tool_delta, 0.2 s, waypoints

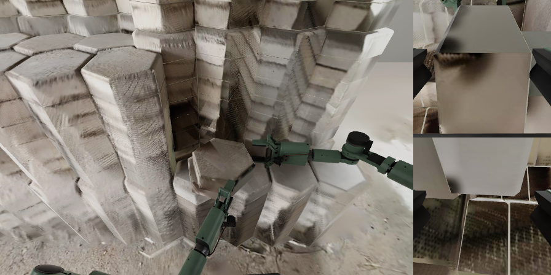R 173 545 536, -97 12 22, -12 -99 2, 75. L 77 545 363, 46 -1 89, 1 100 0, 73. Base. Head -4 42. Camera 1171, 0 66 75, 100 0 0

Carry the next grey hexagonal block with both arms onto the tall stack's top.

R501500501499500500501 L501502493498499500502 B500500501 E501500
